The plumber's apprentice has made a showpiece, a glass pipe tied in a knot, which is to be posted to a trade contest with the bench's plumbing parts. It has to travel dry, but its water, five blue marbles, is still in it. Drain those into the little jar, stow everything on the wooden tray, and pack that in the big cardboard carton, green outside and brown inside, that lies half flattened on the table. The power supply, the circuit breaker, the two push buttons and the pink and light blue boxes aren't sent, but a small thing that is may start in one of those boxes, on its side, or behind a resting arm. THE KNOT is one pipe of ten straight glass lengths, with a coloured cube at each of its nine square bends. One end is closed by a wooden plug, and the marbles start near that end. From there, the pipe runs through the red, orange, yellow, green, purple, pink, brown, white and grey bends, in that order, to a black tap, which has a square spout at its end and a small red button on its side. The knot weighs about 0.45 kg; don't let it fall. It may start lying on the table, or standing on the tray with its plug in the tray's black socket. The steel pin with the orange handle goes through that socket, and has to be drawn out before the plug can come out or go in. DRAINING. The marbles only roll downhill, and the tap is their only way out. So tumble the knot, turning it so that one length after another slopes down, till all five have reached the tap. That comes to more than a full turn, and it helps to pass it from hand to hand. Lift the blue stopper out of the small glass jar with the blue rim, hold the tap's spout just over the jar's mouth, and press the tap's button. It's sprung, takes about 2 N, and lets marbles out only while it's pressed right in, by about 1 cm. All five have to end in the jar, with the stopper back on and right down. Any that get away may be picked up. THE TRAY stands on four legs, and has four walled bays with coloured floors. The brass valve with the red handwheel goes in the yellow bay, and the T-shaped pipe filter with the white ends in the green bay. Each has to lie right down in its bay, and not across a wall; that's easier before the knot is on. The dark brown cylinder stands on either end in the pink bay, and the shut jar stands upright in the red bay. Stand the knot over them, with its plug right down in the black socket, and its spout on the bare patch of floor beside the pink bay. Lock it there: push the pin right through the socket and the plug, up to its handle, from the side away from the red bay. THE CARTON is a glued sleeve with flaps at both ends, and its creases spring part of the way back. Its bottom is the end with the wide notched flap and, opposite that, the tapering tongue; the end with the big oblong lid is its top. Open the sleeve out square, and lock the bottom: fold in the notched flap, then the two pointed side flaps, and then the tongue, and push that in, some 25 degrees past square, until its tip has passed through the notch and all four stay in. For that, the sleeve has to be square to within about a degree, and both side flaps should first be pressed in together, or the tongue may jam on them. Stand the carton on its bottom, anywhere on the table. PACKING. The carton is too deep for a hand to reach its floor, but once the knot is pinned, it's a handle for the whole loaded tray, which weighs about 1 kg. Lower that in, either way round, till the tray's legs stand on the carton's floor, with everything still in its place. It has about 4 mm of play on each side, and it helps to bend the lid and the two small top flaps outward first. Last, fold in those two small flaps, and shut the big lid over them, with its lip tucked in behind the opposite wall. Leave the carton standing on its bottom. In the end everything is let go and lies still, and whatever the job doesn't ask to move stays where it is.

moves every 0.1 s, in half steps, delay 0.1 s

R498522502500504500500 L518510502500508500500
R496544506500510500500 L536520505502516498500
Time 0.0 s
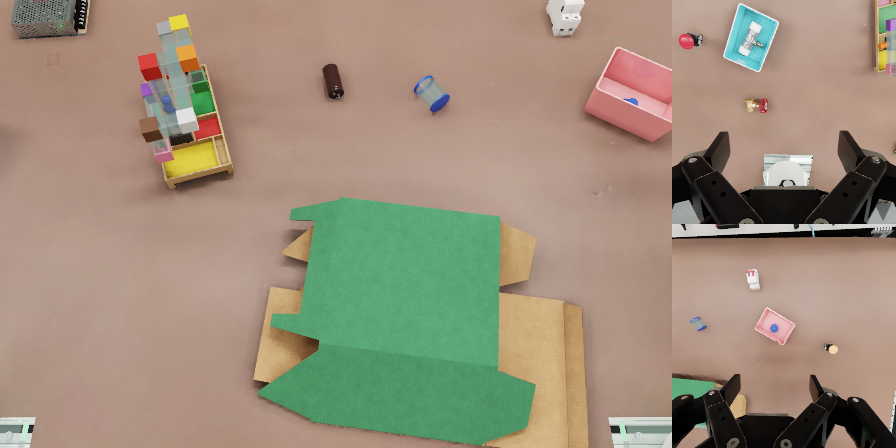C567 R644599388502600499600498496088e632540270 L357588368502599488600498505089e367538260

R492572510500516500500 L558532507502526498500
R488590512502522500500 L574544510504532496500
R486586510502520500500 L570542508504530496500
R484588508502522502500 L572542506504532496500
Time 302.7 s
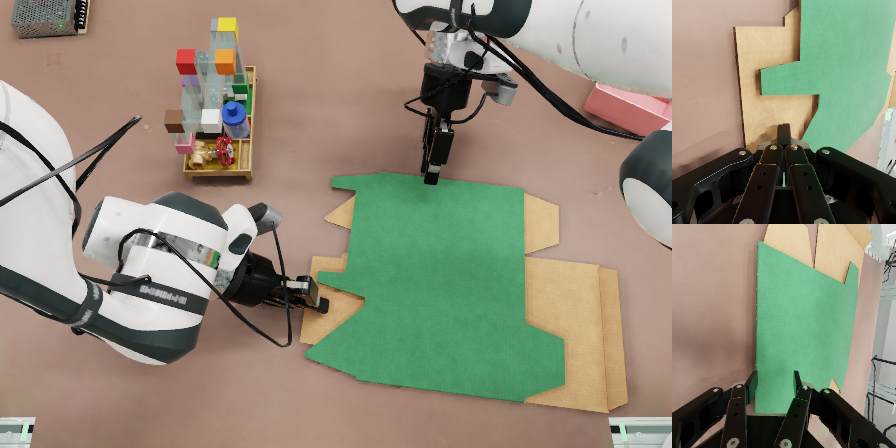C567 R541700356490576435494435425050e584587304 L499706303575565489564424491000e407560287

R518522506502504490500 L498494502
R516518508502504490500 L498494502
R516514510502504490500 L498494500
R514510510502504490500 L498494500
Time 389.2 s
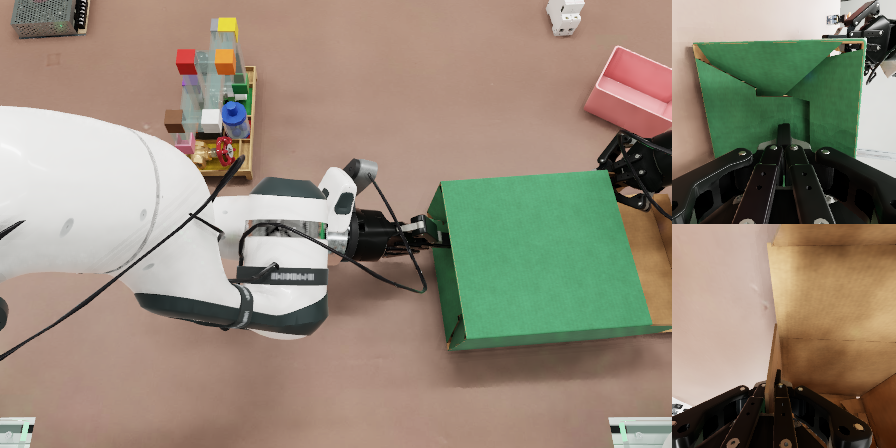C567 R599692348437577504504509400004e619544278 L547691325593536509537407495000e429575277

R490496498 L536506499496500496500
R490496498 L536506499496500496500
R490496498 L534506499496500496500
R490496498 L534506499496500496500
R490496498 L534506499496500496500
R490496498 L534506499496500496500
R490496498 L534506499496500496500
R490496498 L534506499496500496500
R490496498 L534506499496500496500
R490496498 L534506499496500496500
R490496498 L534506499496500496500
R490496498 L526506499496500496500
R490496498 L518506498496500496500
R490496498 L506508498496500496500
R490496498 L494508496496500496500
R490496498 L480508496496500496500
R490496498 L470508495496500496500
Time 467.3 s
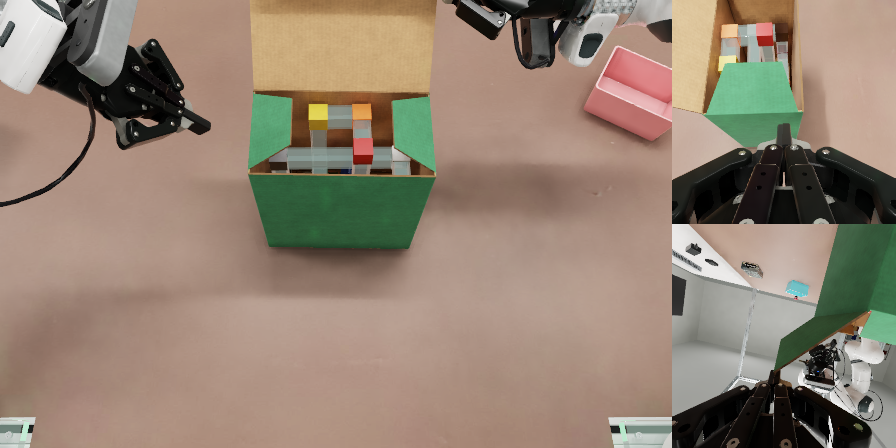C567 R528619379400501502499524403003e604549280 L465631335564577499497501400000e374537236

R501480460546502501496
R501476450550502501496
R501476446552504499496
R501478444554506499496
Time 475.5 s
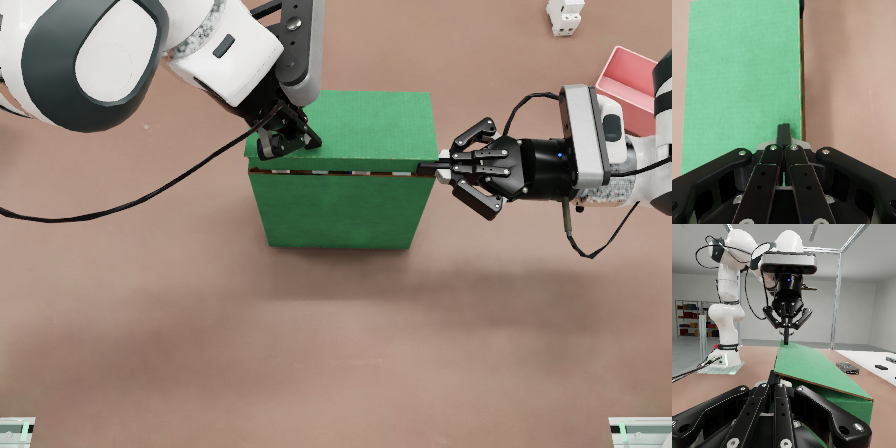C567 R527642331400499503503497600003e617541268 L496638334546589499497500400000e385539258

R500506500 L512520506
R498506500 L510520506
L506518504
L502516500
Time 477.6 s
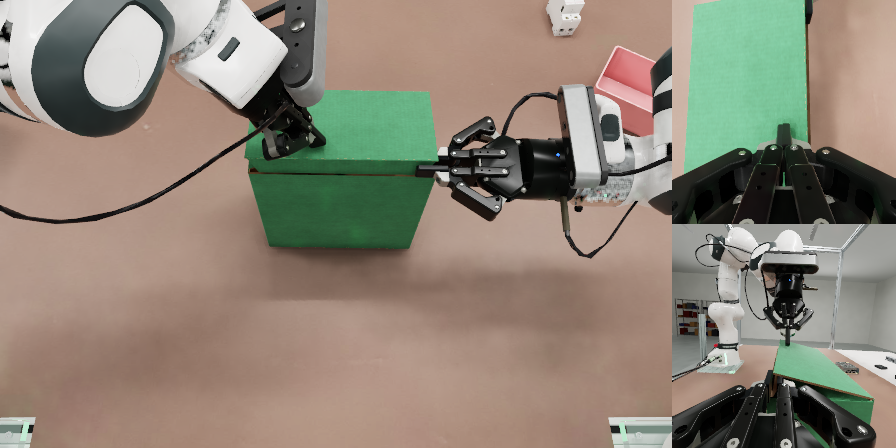C567 R527643331400500503503497600010e616541268 L497639335547588500498501400000e385539259

R526502503
R536502503
R548502503
R556502503
R560502503
R560502503
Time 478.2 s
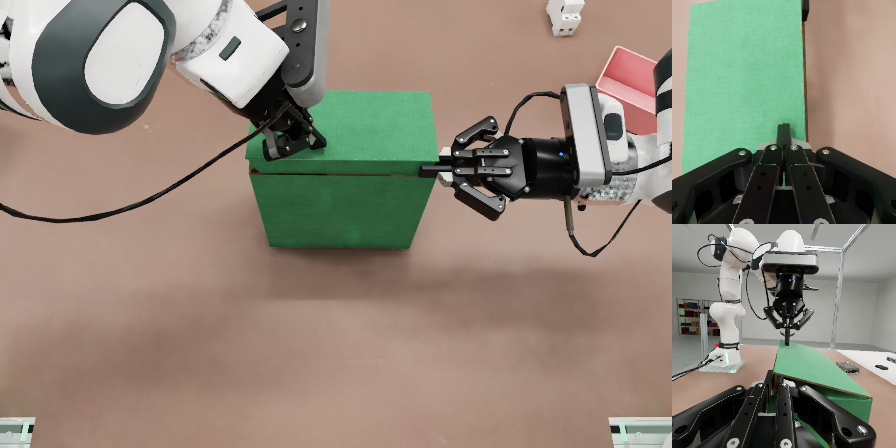C567 R528643331400500502502496600011e617541269 L497639335546589499497500400000e385539259

R560502501 L500498504
R562502499 L500498504
R564502499 L500498504
R562502497 L500498504
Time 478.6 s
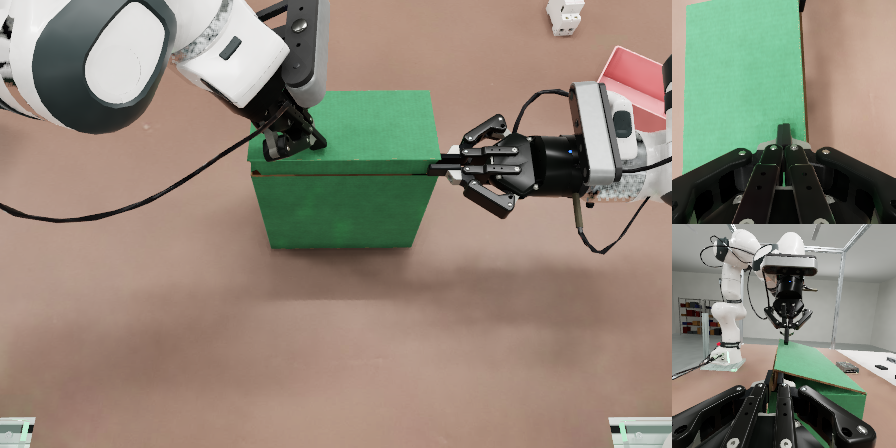C567 R531643332400500501501496600011e617541269 L497639335546589499497500400000e385539259

R556502495
R548502493
R542502491
R536502489
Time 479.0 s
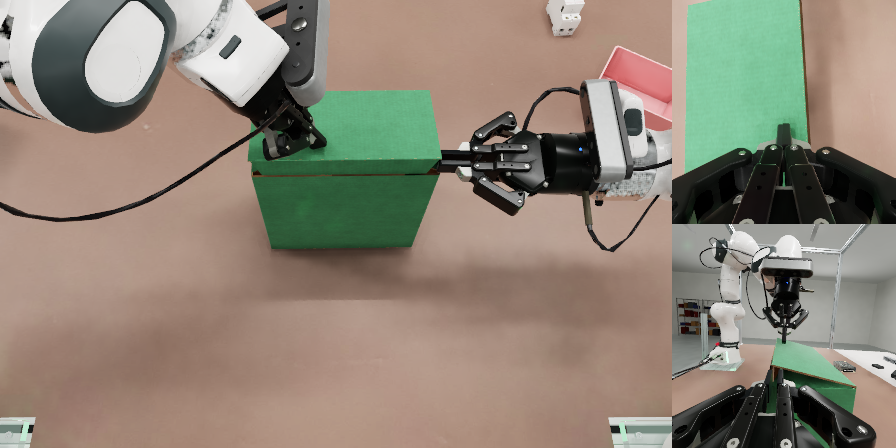C567 R534643333400500503503496600011e618541269 L497639335546589499497500400000e385539259

R534502487
R534502487
R534502487
R534502487
R534502487
R534502487
R534502487
R534502487
R534502487
R540502487492500500500
R546502487488500500500
R556502485478500500500
R556496483474498501500
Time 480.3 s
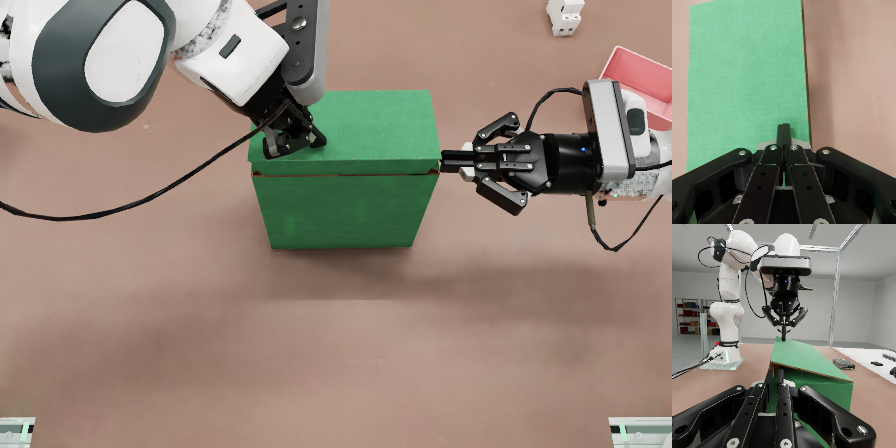C567 R536646333400502503503499600011e618541269 L497639335546589499497501400000e385539259

R542480485478498508500
R534472485480498510500
R530468483480496510500
R532466481478496512500
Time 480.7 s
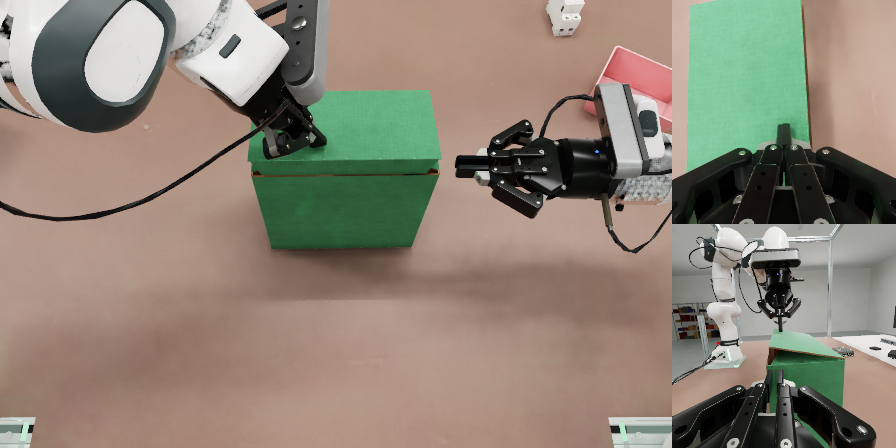C567 R540648333400504504505509600011e619541270 L497639335546589499497501400000e385539259

R528464483482496512500
R530462483482496512500
R530462481482496512500
R526460481486496512500
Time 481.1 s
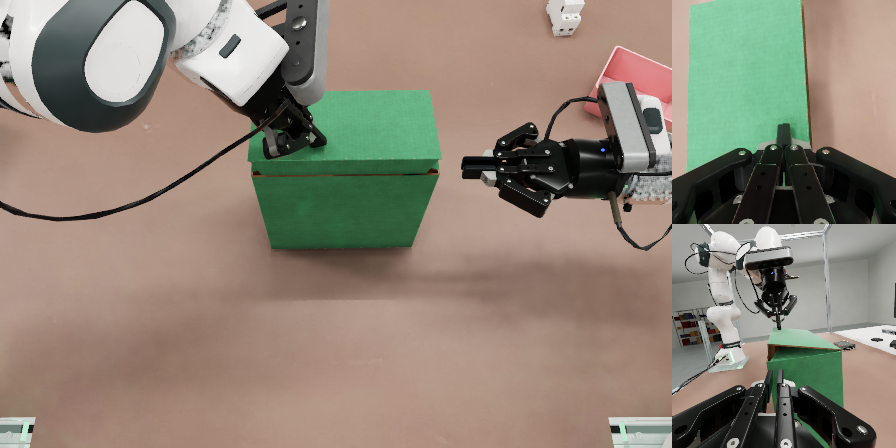C567 R543649333400506504505516599011e620541270 L497639335546589499497501400000e385539259

R522458480490496514500
R518456480492496514500
R516456480494496514500
R516458480494496514500
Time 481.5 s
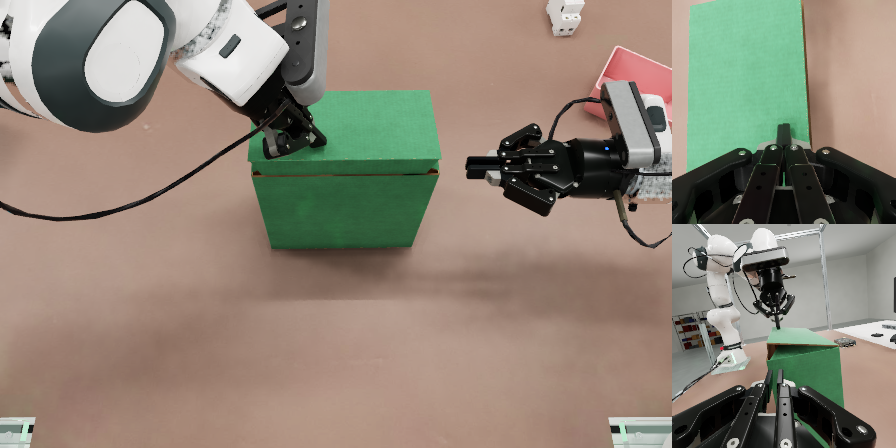C567 R544648334400505504505519598011e620541270 L497639335546589499497501400000e385539259

R516458480496496514500
R514464484496498512500
R510470490498500508500
R504478492
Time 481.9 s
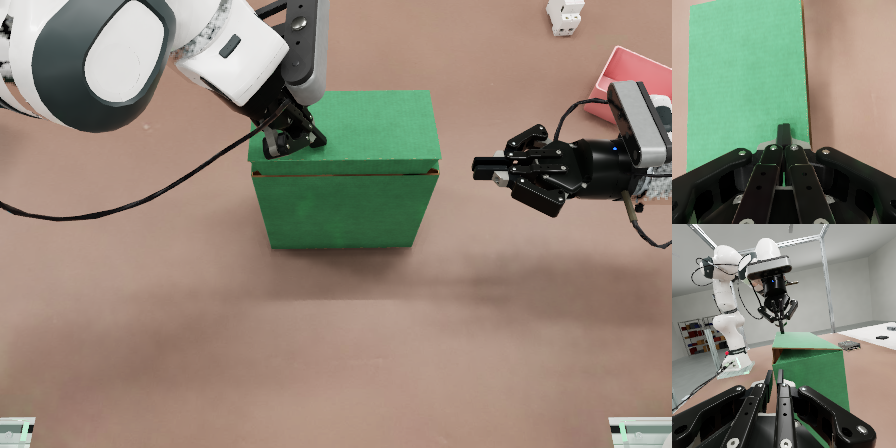C567 R546645332400501502502521598011e622541270 L497639335546589499497501400000e385539259

R500484494
R498492498
hold
R498510504
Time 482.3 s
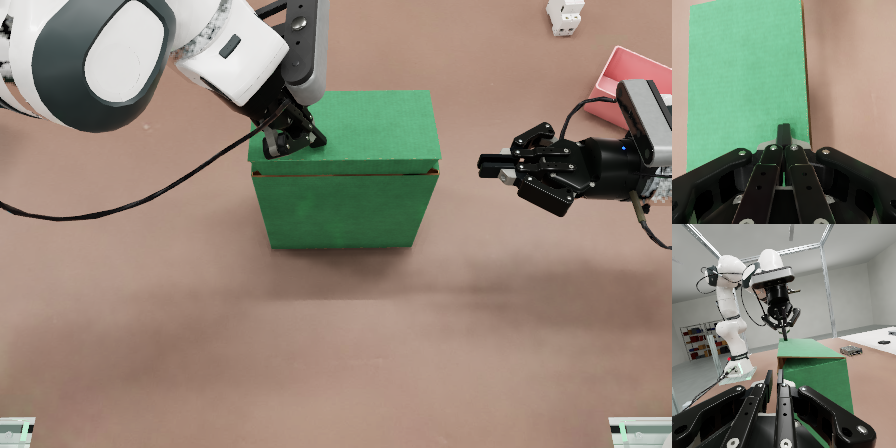C567 R546642331400498502502521598011e625540268 L497639335546589499497501400000e385539259

R498512504
R498510502
R498508502
R496506502
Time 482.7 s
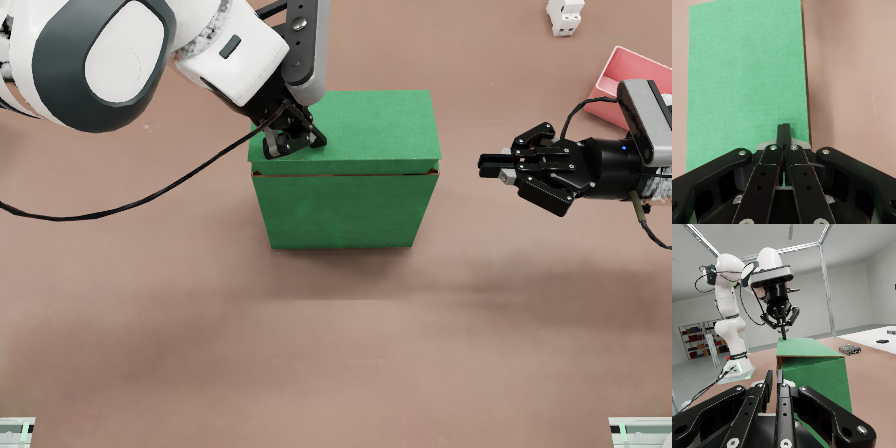C567 R546643331400499503503521598011e625540268 L497639335546589499497501400000e385539259

R496506500
R496504500
R496504500
R496504500
R496504500 L498504500
R496504500 L498508500
R496504502 L498514498
R498504502 L498520498
R498504502 L500524498
R500504504 L500530496
R500504504 L498534494
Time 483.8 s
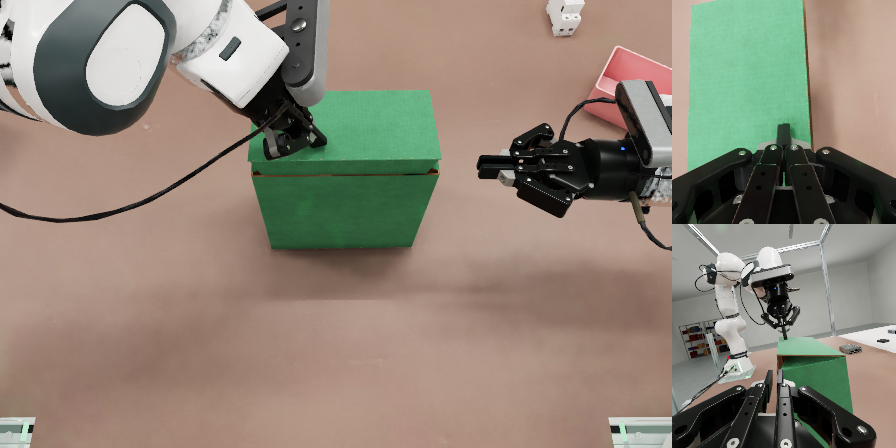C567 R546643331400499502502521598011e625540268 L497639335547588500498502400000e385539259

R500502504 L498538494
L498540494
L498540494
L498536494
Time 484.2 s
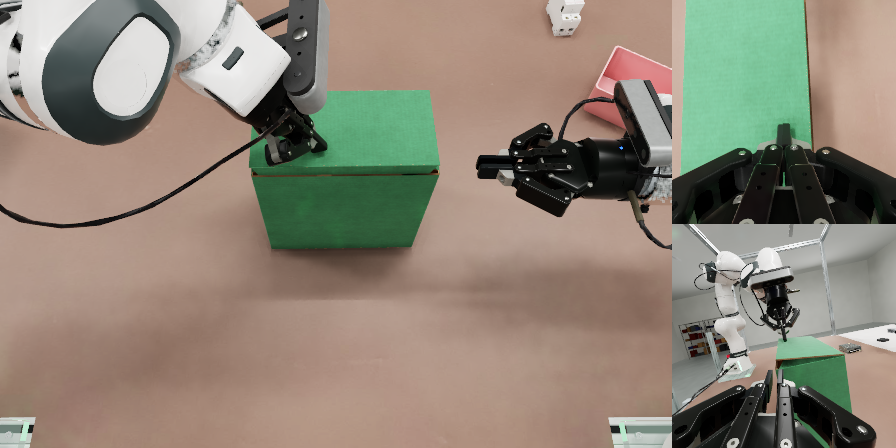C567 R545644331400500502502521598011e624540268 L497642335546589500498501400000e386540260

L498534496
L498526496
L498522496
L498518496
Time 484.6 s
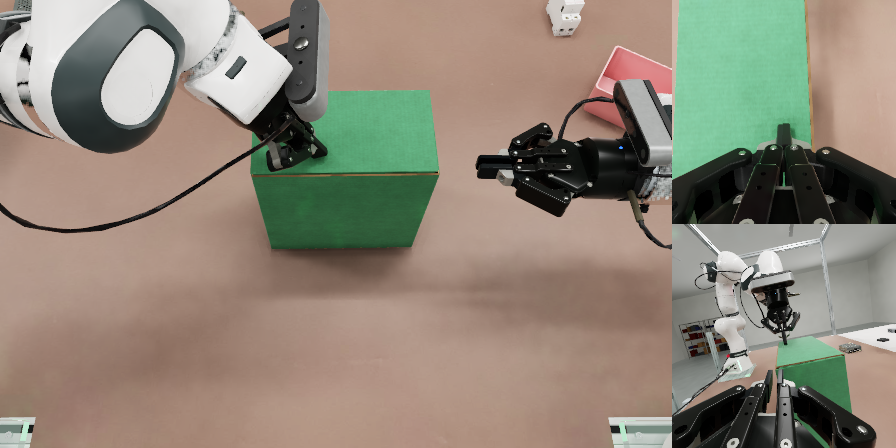C567 R545644331400500502502521598011e624540269 L497644335546589500499501400000e386540261

L498516496
L498516496
L498516496
L498516496
L498514496
L498514496
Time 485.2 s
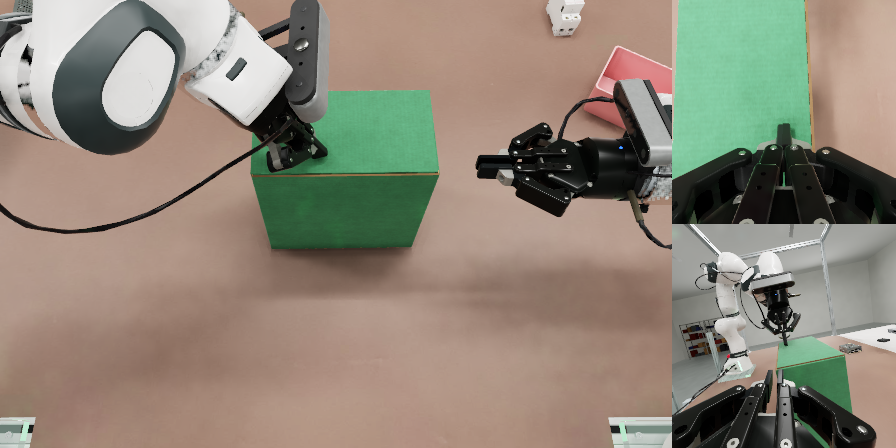C567 R545643331400500502502521598011e624540269 L497645335546589500498501400000e386540261

L498514496
L498514496
L498514496
L498514496
R506500498496502500500 L498504496
R512500496492502500500 L498492496
R522500492486500500540 L492474496
R530500489484500500540 L488456496
R536498483480500502540 L466436495
R538496479480500502540 L446416497
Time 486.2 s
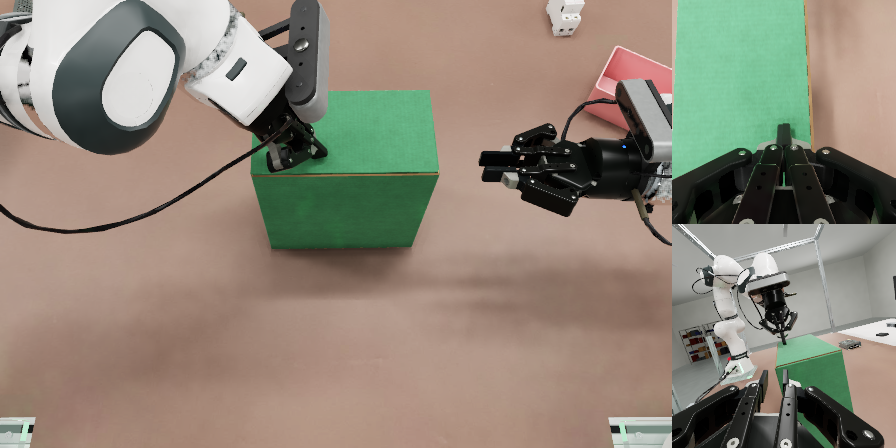C567 R548644331400501503503529596035e625540269 L497644335546589500498501400000e385540260

R534492479482500502540 L422406500500502500540
R530490481486498502540 L406404498500500498540
R526484483490498504529 L402416494500500498540
R520482484494498504517 L396428488500500498540
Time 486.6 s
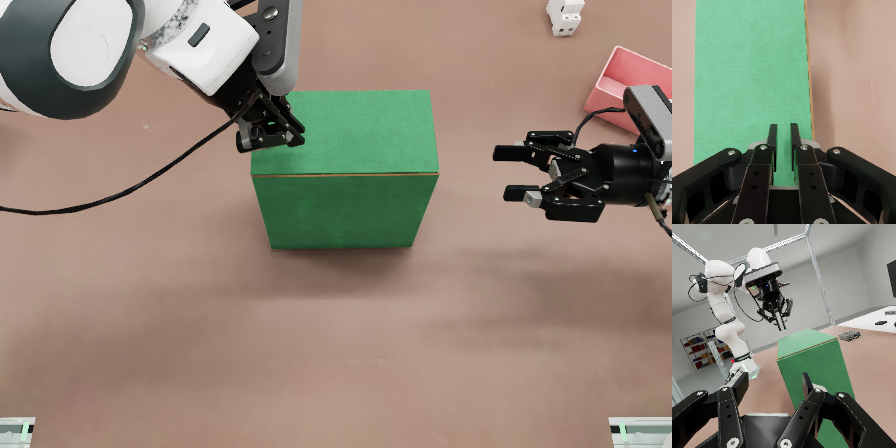C567 R551646330400501503503537593083e625540269 L488635337546589499498500400026e382538253

R514482486 L394434484500500498540
R512484486 L394436484502500498540
R510484486 L400436484502500498537
R510484486 L410440482502502496524
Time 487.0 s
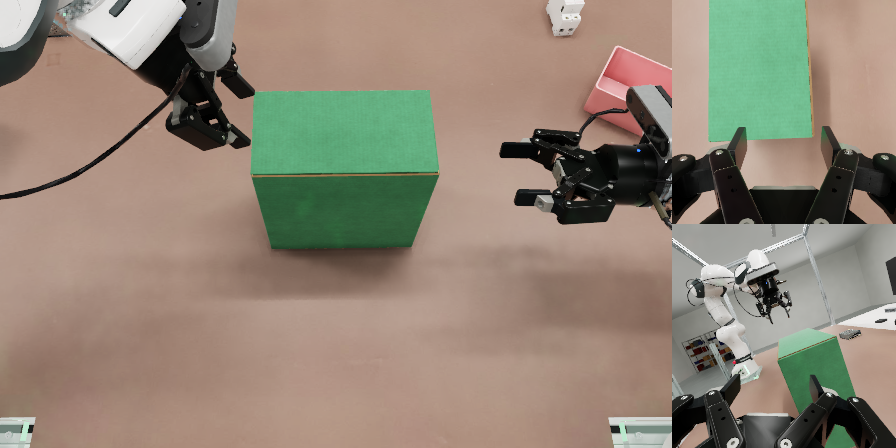C567 R552645330400501503503538592088e626540268 L474629337544590499498500400077e378537243

R510484488 L424444480500502496512
R506486492 L436450481
R504490496 L454458481
L462462481
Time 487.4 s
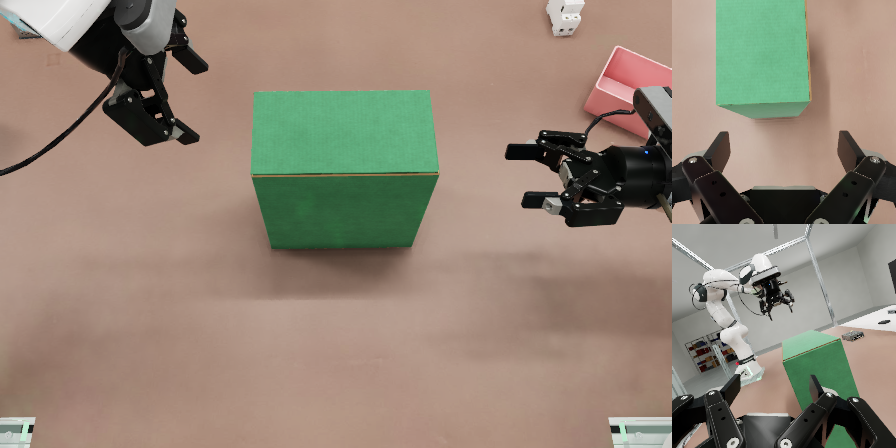C567 R553643328400499502502538592088e629539267 L465625337544590500498501400088e375537237

R498506502 L468464481500502494500
R498508502 L468466481500502494500
R498510502 L470464483500502494500
R496508502 L470464481500502494500
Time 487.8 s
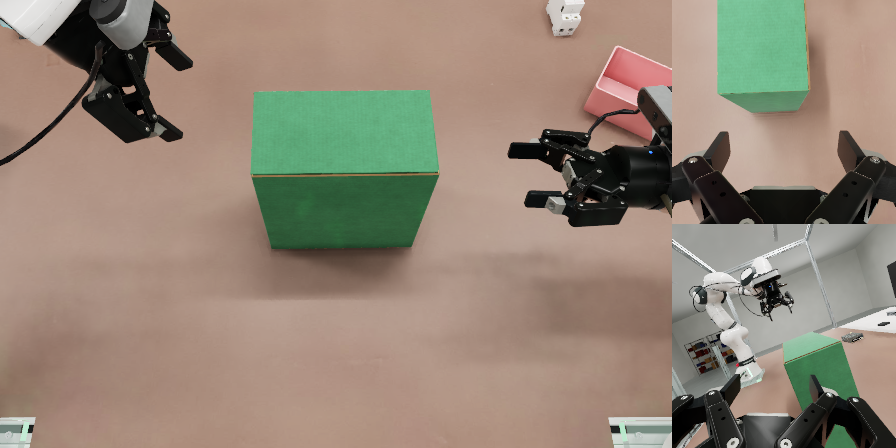C567 R553643328400499503502538592088e630539266 L461624337544590500498500400088e374537235

R496506500 L472464481500502494500
R496506500 L472464481
R496506500 L478466482
R496504500 L482470482
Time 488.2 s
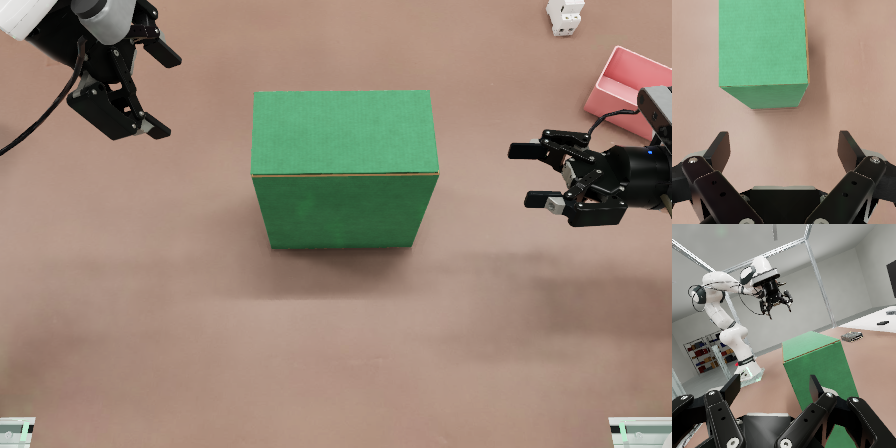C567 R553643328400499503502538592088e630539266 L459622337544590499498500400088e373537234

R496504502 L486472482
R498504502 L488472482
R498504502 L490472482
R498504502 L490472484
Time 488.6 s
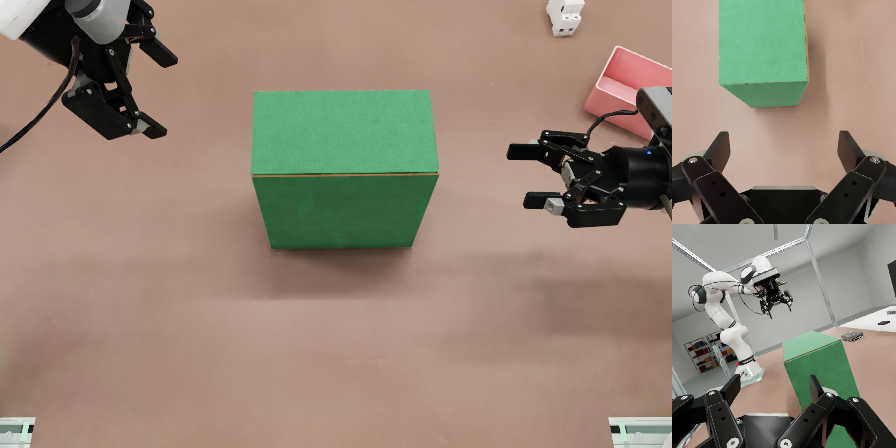C567 R553643328400499503502538592088e630539266 L458622337544590499498500400088e373537233

R498504502 L490474486
R498504502 L492482490
R498504502 L496492492
R500504504
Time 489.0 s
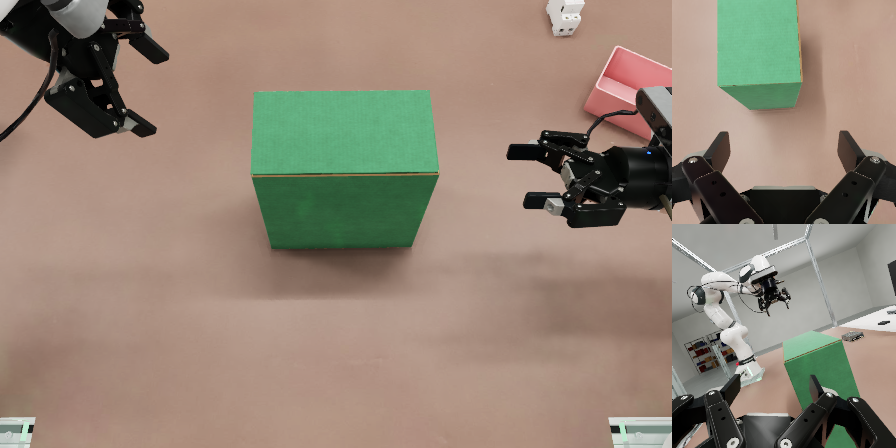C567 R553643328400499502502538592088e630539266 L457618335546589500497501400088e372538230

R500504504 L502504500
L504506504
L506504506
L506502506
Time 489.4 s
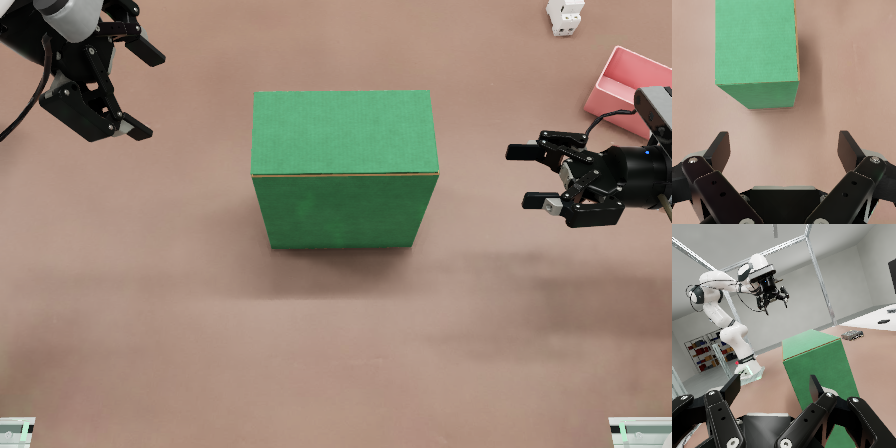C567 R553644328400500502502538592088e629539267 L457618334546589500497501400088e372538229

R500496500 L506502506
R500494500 L506502506
R500494500 L506502506
R500494500 L506502506
R500494500 L506502506
R500496500 L506500506
L506498506
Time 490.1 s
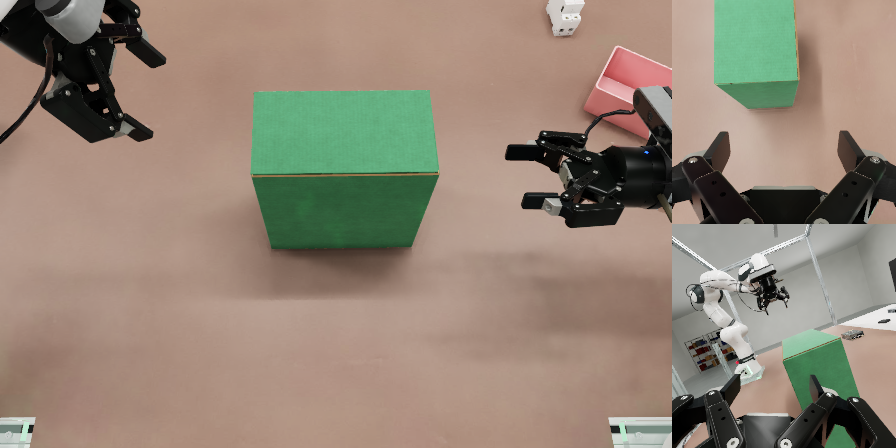C567 R553644328400500502502538592088e629539267 L457619334546589499497500400088e372538229

L506496506
L504496504
L502498502
hold
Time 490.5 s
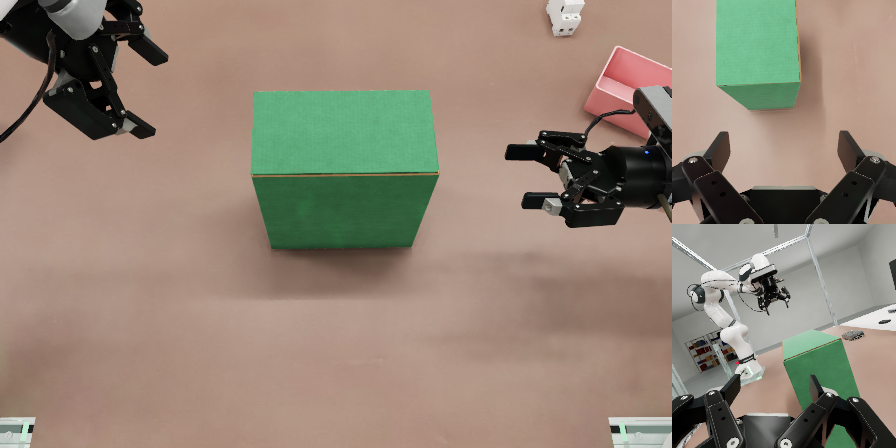C567 R553644328400500502502538592088e629539267 L457619335547589499497500400088e372538230

hold
hold
hold
hold
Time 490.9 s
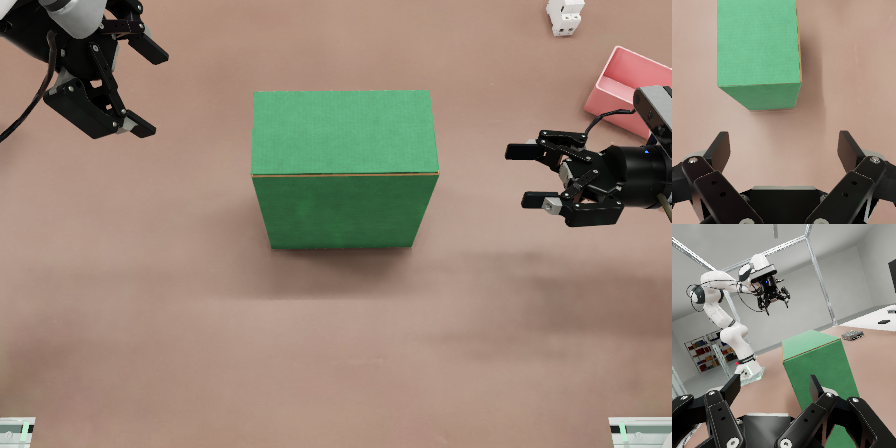C567 R553643328400500502502538592088e629539267 L457619335547589499497500400088e372538230

hold
hold
hold
hold
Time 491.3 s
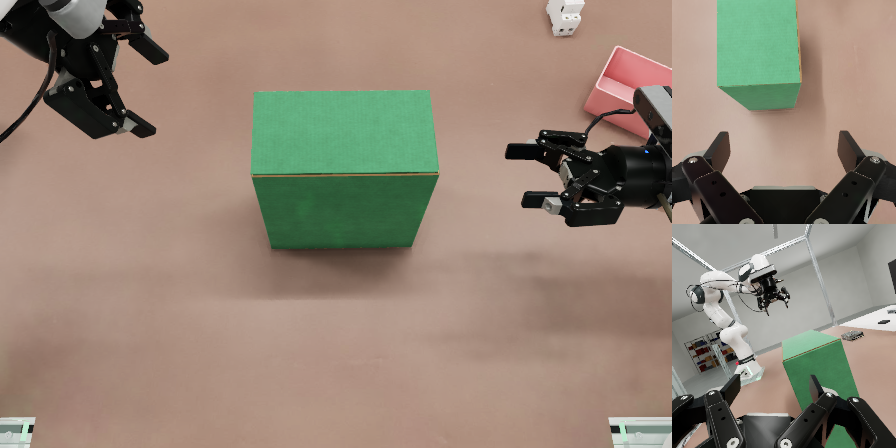C567 R553643328400500502502538592088e629539267 L457619335547589499497501400088e372538230

hold
hold
hold
hold
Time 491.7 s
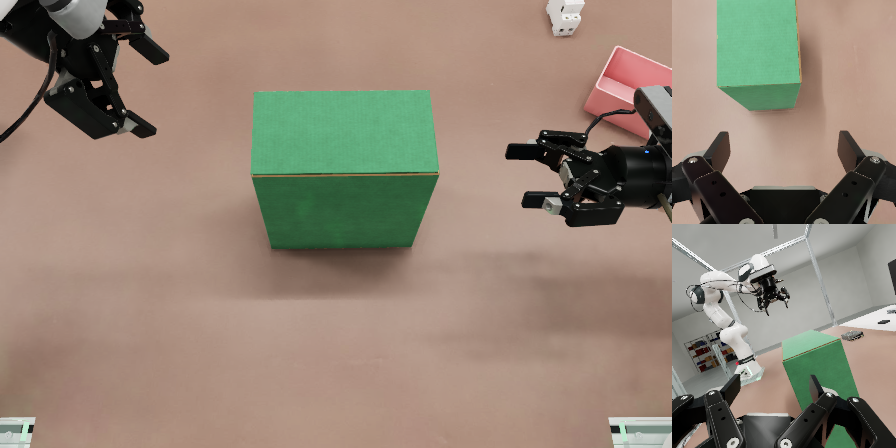C567 R553643328400500502502538592088e629539267 L457619335547589499497501400088e372538230

done
